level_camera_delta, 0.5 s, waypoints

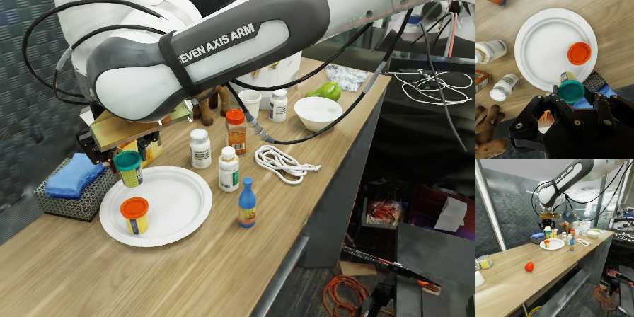R -202 414 510, -9 98 17, -81 2 -58, 50. Camera 531, 0 62 78, 100 0 0

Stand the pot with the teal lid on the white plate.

R492500501497493500460
